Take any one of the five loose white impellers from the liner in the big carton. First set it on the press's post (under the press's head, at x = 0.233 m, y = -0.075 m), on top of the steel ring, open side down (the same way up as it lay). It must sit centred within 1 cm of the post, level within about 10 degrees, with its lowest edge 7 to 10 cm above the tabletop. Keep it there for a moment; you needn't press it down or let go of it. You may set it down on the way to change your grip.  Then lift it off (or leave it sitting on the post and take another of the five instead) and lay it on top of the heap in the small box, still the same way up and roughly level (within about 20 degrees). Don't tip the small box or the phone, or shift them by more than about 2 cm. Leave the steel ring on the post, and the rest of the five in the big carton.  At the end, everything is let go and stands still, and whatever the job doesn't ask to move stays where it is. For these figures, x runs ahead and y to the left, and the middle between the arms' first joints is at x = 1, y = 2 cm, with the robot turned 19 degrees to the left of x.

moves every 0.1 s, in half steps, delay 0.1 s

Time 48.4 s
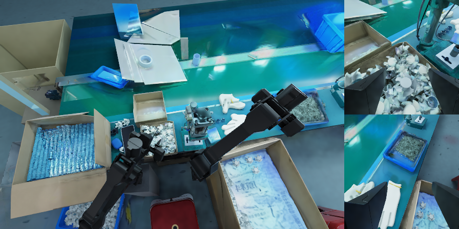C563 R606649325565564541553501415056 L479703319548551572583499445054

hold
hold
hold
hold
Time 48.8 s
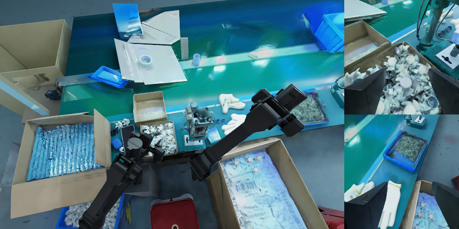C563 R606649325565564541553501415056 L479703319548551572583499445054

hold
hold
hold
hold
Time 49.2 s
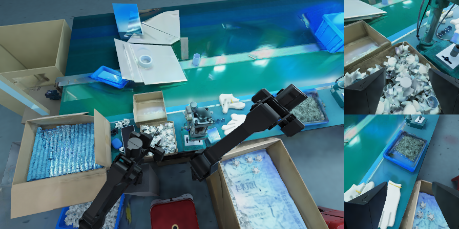C563 R606649325565564541553501415056 L479703319548551572583499445054

done
